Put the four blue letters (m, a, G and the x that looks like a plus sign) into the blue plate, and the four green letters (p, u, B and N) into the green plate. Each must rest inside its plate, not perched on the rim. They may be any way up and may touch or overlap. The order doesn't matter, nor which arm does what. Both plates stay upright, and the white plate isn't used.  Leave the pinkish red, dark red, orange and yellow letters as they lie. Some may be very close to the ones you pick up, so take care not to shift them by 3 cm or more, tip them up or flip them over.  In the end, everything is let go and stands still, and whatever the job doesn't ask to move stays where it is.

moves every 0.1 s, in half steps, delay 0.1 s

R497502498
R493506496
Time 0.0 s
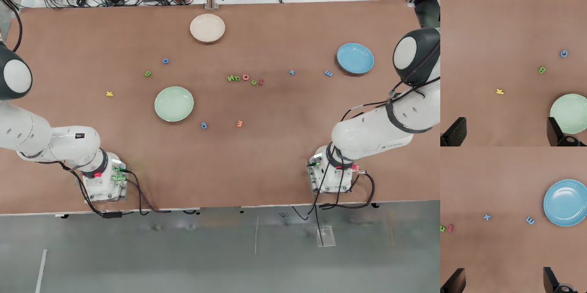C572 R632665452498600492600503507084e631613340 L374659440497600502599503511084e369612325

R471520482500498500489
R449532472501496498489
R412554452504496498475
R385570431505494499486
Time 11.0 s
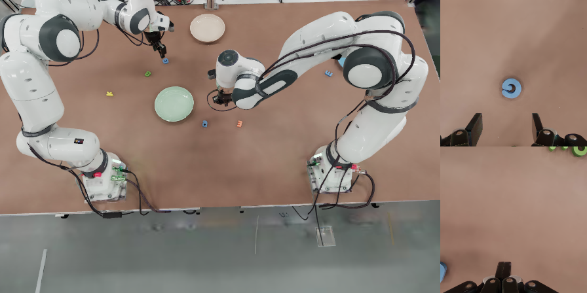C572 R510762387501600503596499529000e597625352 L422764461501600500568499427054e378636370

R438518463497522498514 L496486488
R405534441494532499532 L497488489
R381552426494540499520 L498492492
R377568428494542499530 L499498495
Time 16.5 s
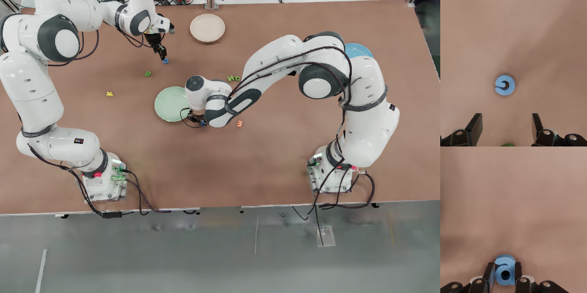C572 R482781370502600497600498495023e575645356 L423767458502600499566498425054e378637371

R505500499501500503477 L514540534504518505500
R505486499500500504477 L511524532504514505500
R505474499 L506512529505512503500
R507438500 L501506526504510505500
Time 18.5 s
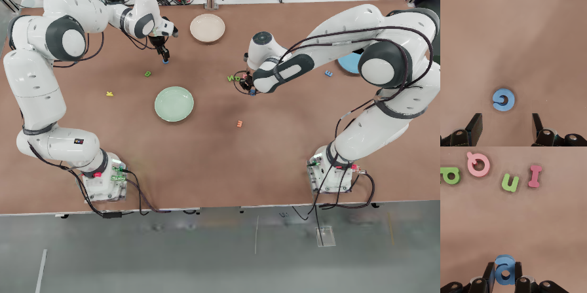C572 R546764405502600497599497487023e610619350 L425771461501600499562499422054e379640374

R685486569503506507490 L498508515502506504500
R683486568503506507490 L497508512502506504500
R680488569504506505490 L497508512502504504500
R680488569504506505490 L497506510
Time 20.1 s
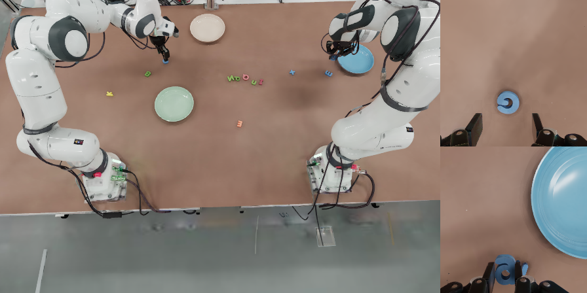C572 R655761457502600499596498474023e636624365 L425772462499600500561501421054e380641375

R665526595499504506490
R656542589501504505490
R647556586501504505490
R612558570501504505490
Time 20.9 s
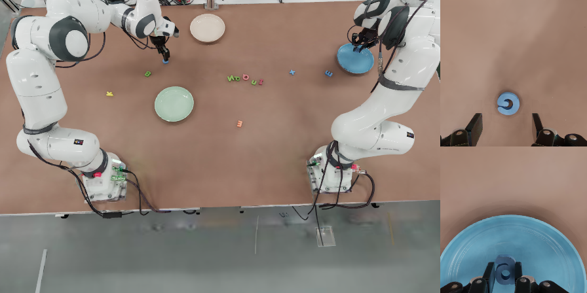C572 R689773476502600498595497470023e648641383 L425772462499600500561501420054e381641375

R504492505503500507490
R502492501503500507490
R503494499503500507490
R502496497501500505490
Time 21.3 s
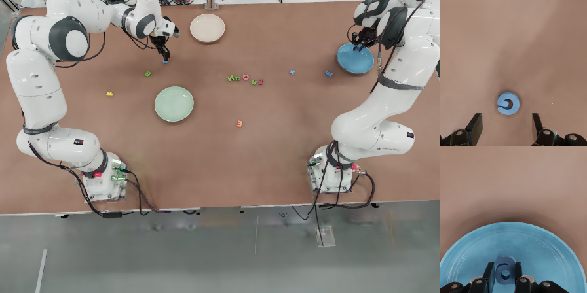C572 R689772477502600498595497470023e649642384 L425772462499600500561501420054e381641375

R502496497501500505490
R502496497501500505490
R504496498503500507490
R504496498503500507490
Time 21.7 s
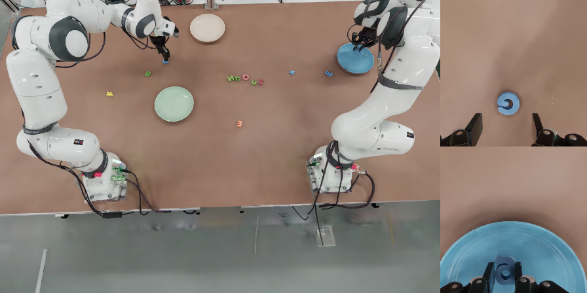C572 R689772476502600498595498470023e649642384 L425772462499600500561501420054e381641375

R505496499
R507496497
R507496497
R505496496
R505496496
R505496496
R505496496
R505496496
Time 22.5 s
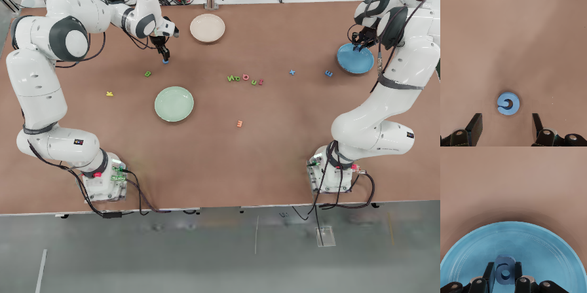C572 R689772477501600498595499470023e649642384 L425772462499600500561501420054e381641375

R505496496
R504496498
R501496498
R498496499
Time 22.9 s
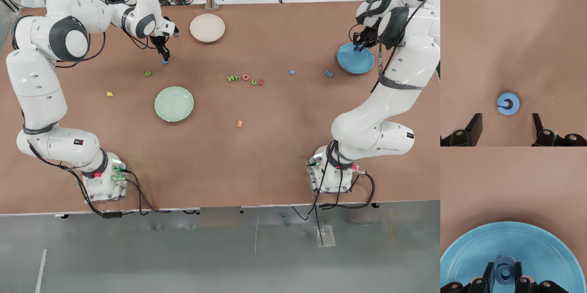C572 R690772476500600499595500470023e649642384 L425772462499600500561501420054e381642375

R496496500
R496496500
R496496500
R496496500
R496502500 L500504500
R495508501 L500506500
R497508501 L500506500
R499514502 L502512501
R501520503 L503518502
R500524504 L505522503
R501528505 L505528503
R501534505 L507532504
R503534507 L509532505
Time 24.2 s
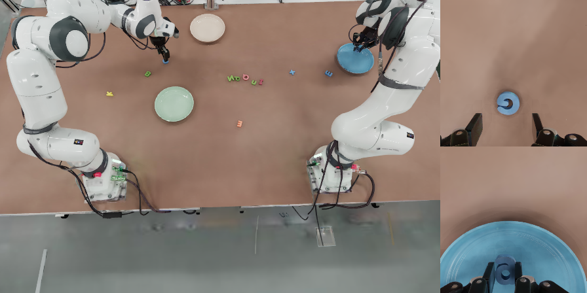C572 R689773476499600499595501470023e650643384 L425773462499600500560500420054e381642376

R504534509 L509532508
R504532512 L510532511
R505530515 L510530511
R505528515 L510530511
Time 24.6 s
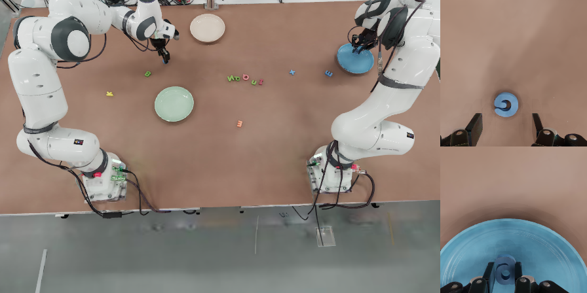C572 R689776475499600498595501470023e650643385 L425776461499600499560500420054e381643376

R505528515 L510532511
R507524516 L510528511
R507524516 L512526512
R507524516 L512524512
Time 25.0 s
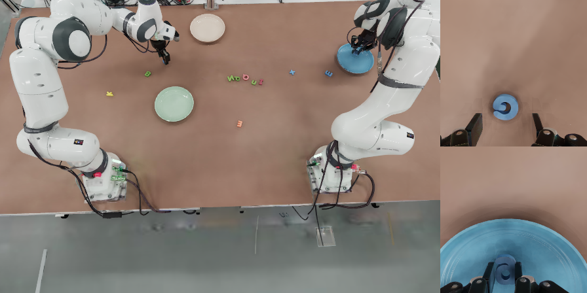C572 R689777475499600498595501470023e650644385 L424778461499600499560500420054e381644377

R507524516 L511522513
R507524516 L511524513
R507524516 L511524513
R507522516 L512526512
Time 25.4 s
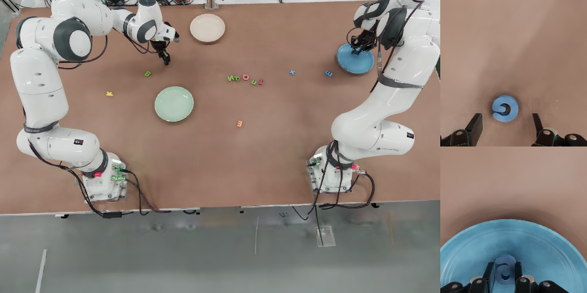C572 R689777475499600498595501470023e650644386 L424779461499600499560500420054e381645378

R505520515 L512526512
R505520515 L513526513
R505518515 L512524514
R505518515 L512524514
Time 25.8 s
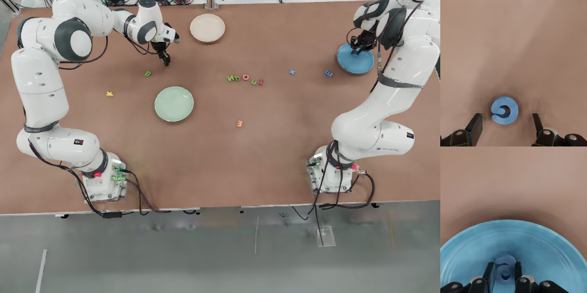C572 R689778475499600498595501470023e650645386 L424781461499600499560500420054e381646378

R507518516 L512524514
R507518516 L512526512
R507518516 L512526512
R505520515 L512526512
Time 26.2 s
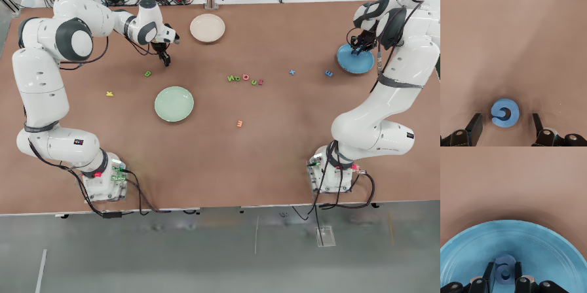C572 R689778475499600498595501470023e650645386 L424782461499600499560500420054e381646379

R505520515 L513526513
R504518512 L513526513
R505514510 L513526513
R505512510 L513528513
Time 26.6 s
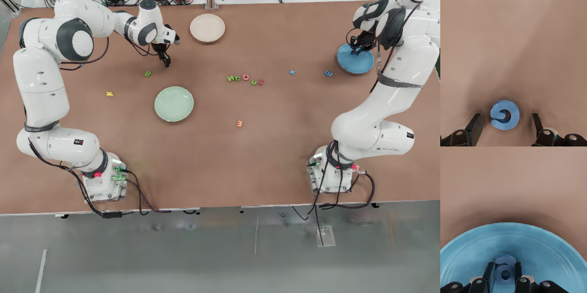C572 R689779476499600498595501470023e650645386 L424783461499600499560500420054e381647379

R505510510 L513530510
R504510509 L513534510
R505510508 L513536510
R505512508 L513540510
R500500500500500500490 L500500500500500500500
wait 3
L500498500
L500494500
L500480500
L500466500
L501456498
L504450498
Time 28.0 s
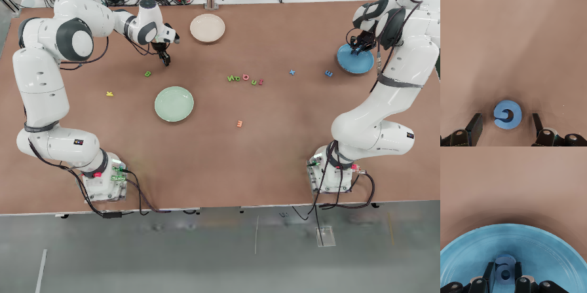C572 R689779476499600498595501470023e650645386 L424780463499600500559501419054e381646378

L509458496
L514470497
L518484497498498496500
L520494498
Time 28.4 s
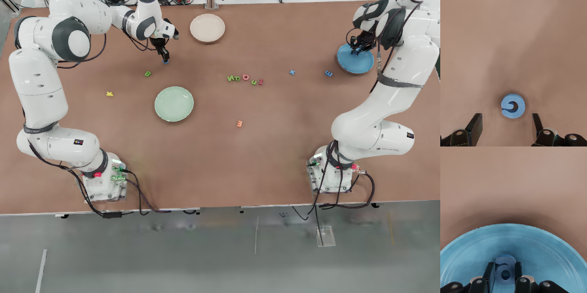C572 R689779476499600498595501470023e650645386 L424775464498600501559502419054e381643377

L518500497499498495500
L518502497499498495500
L516502496499496495500
L516502496499496495500
L515502498499496495500
L515502498499496495500
L515502498499496495500
L515502498499496495500
L515502498499496495500
L515502498498496496500
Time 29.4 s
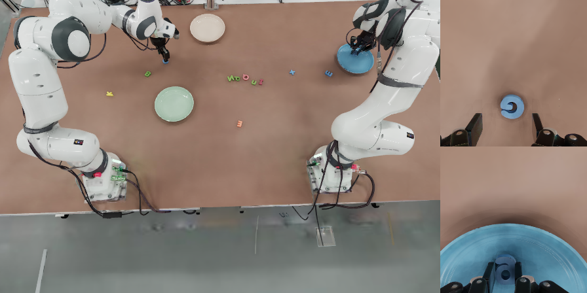C572 R689779476499600498595501470023e650645386 L425774463499600501559502419054e381643376

L513502498
L509502501
L506502501
L503502502
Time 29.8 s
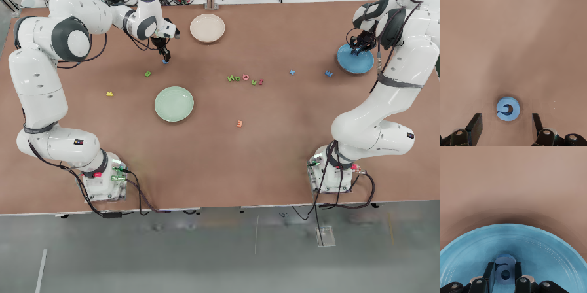C572 R689779476499600498595501470023e650645386 L426774463499600501559501420054e381643376

L503502502
L503502502
L503502502
L503502502
L503504502
L502504501
L502504501
L503504499
L502504501
L502504501
L502504501
L503506499
L501506498
L503512499
L502516501
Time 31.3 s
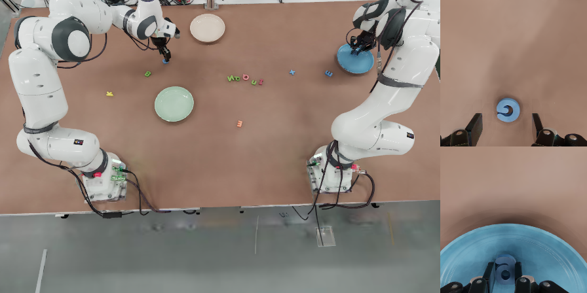C572 R689779476499600498595501470023e650645386 L426774463500600501560501420054e381643376

L502514501
L504518505
L505520508
L504520509
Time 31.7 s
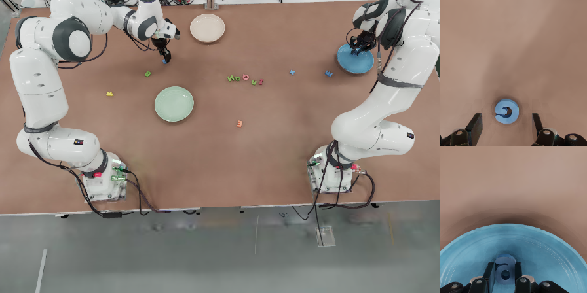C572 R689779476499600498595501470023e650645386 L426776463500600500560500420054e381644377

L504522509
L504524509
L504522509
L502522508
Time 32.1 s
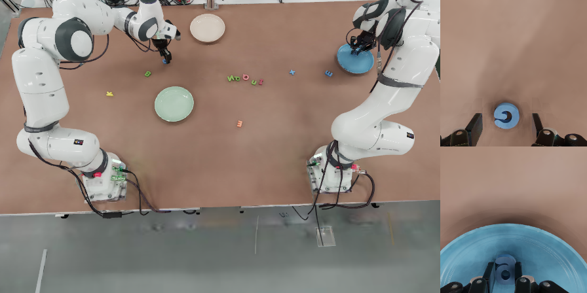C572 R689779476499600498595501470023e650645386 L426778463500600499560499420054e381646378

L502522508
L502518508
L502516508
L499514509
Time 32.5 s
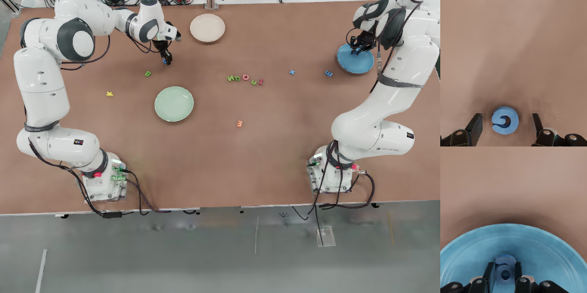C572 R689779476499600498595501470023e650645386 L427780463501600499560498420054e381647379

L499514509
L499516509
L499516509
L499518509
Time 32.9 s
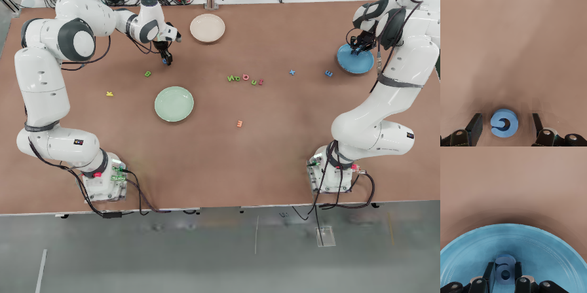C572 R689779476499600498595501470023e650645386 L427782463501600498560498420054e381648380

L499518509
L497516510
L497516510
L497518510
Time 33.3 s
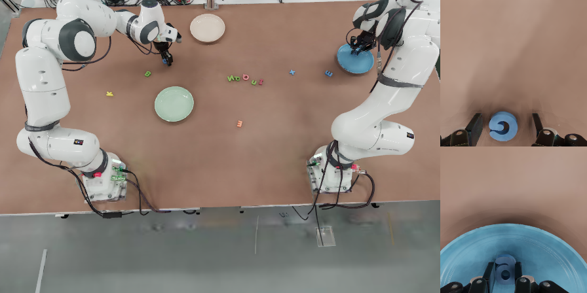C572 R689779476499600498595501470023e650645386 L427783463502600499561498421054e381649380

L497522510
L497524510
L495528509
L500500500500500500500
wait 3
R500506500 L500496500
R500512500 L500490500
R500514500500500500514 L500492500500500500460
R500514500500500500514 L499494497500500500460
R500512500500500500514 L498496496501500503460
R500512500500500500508 L496494495501500503462
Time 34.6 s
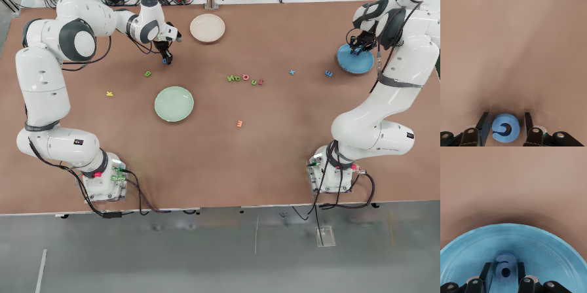C572 R689779476499600498595501470033e650646386 L428782464502600499561498421034e381649380

R500504500 L495494492501500503470
R500498500 L495494492502500504470
R500470500 L495482492502500504470
R500442500 L495468492
R492414493 L495432492
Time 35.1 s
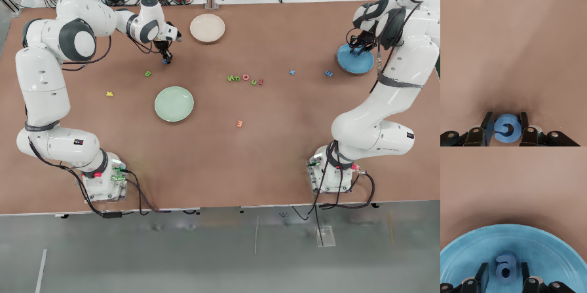C572 R690777477499600499595500470037e650644385 L428782464502600500561498421030e381648380

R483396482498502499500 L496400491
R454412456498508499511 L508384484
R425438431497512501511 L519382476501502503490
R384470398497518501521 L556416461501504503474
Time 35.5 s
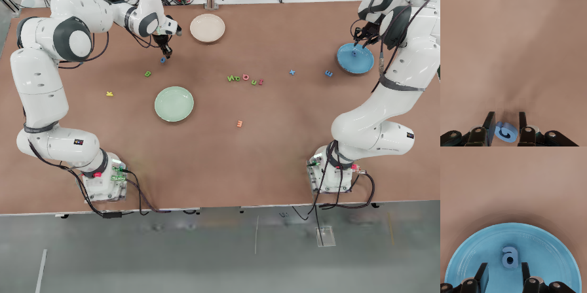C572 R688765477500600500595500467043e648639381 L430770465502600500561499420022e382644377

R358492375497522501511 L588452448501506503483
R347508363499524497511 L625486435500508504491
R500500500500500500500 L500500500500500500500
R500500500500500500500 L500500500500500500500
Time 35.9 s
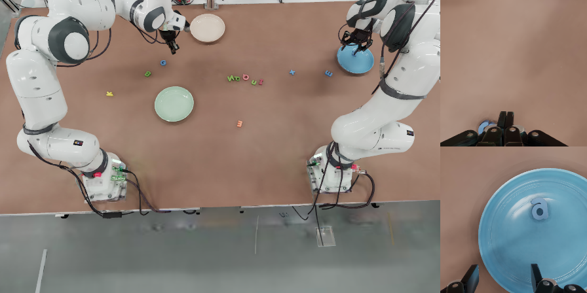C572 R666765463499600498591500458060e641630374 L445761459502600500558499418000e384640373

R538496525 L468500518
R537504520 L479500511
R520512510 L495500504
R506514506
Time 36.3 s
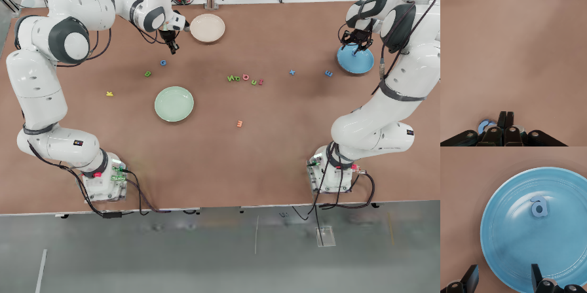C572 R671763466500600499590500457060e641629373 L440761461502600500560499420000e384640373

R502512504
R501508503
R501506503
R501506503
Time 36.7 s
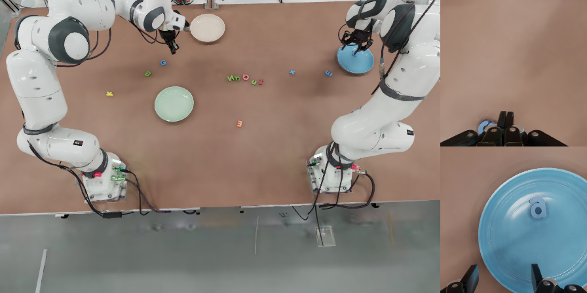C572 R671763466500600499590500457060e641629373 L440761461502600500560499420000e384640373

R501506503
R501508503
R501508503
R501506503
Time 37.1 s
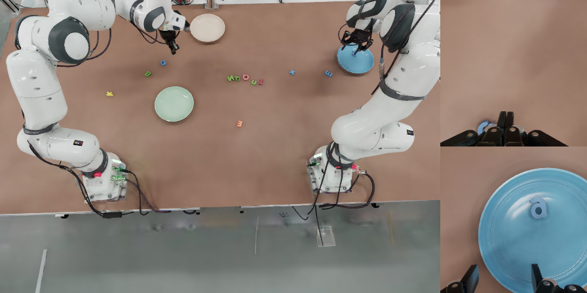C572 R671764466500600498591500458060e641630373 L441761461503600500559499419000e384640373

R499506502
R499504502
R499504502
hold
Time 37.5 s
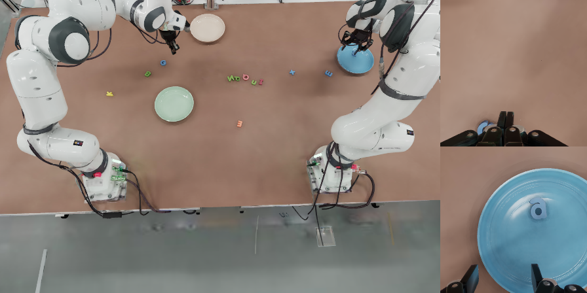C572 R672764466500600498591499459060e641630374 L441761461503600500559499419000e384640373

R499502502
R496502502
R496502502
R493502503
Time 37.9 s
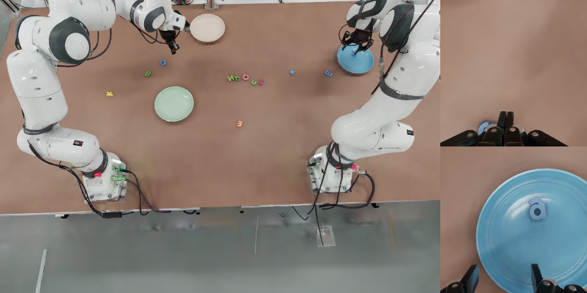C572 R672764466500600498591500459060e641630374 L441761461503600501559499419000e384640373

R495502501
R495500501 L494502499
R495500501 L488504500
R495500501 L464524497499500502517
R495500501 L440542494501500503517
R495500501 L418562493501500503538
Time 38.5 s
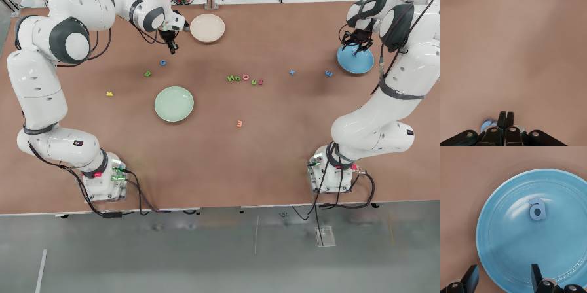C572 R672764466499600498591500459060e641630374 L439762462502600501559500419007e384640373

R495500501 L404578489499500502525
R496500502 L417568487499500502538
L435554489499502502525
L462530489499502502517
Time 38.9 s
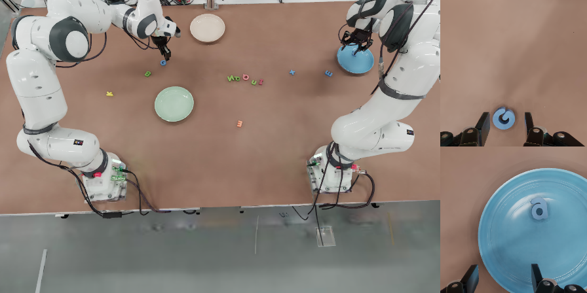C572 R671764466499600498591500459060e641630374 L425773461501600500559500420047e381641375

L483512490501502503509
L493502491
L495500492
L493500491
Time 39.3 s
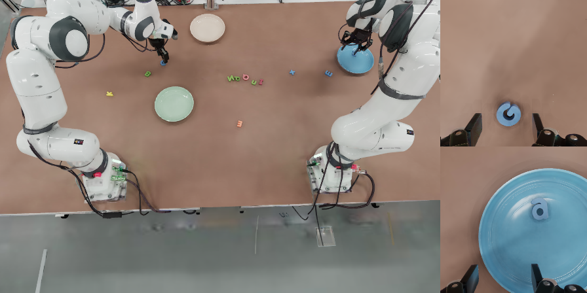C572 R671764466499600498591500458060e641630374 L424774461501600500559499420055e380642375

L493502491
L495500492
L495500492
L495500492
L495500492
L495500492
L495500492
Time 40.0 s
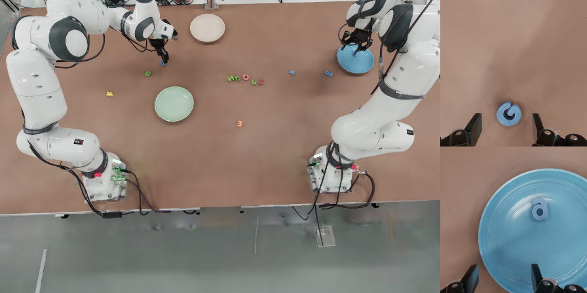C572 R671764466499600498591500458060e641630374 L424775461500600500558500419055e380642375

L494498494
L495496497
L494496499
L497494498
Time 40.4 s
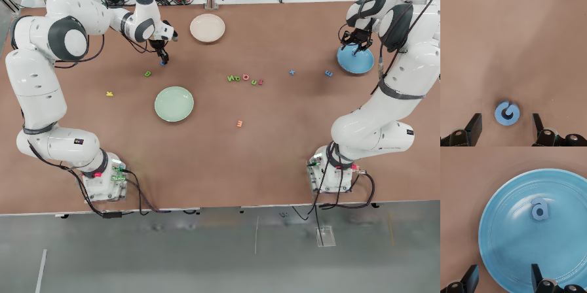C572 R671764466499600498591500458060e641630374 L423775460500600500558500419055e379642375

L498494499
L499494497
L501496498
L499496497
L498496499
L498496499
L498496499
L498496499
L498496499
L500500500
L500506500
L501512503
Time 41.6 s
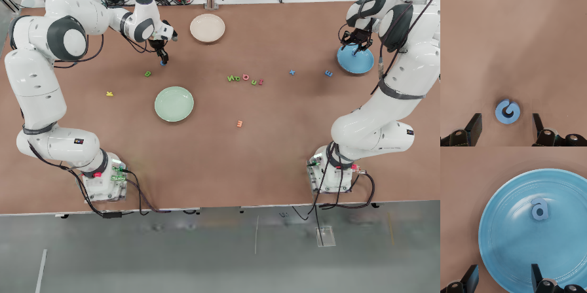C572 R671764466499600498591500458060e641630374 L423775460500600501559500419055e379641375

L502518504
L503520507
L503524507
L504530509
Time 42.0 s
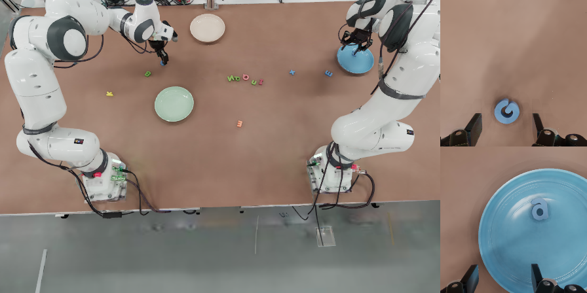C572 R671764466499600498591500458060e641630374 L423775460500600501559501419055e379642375

L504532509
L504534509
L503536511
L503530511
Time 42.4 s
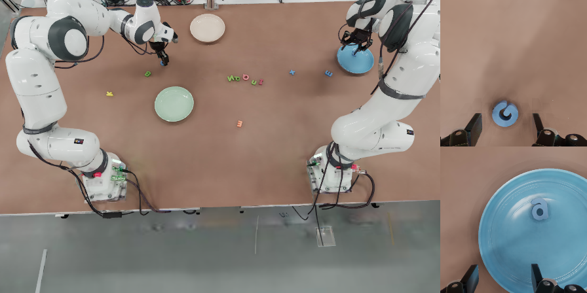C572 R671764466499600498591500458060e641630374 L423778459500600501559500419055e379642376

L502528513
L502526513
L502524513
L502526513
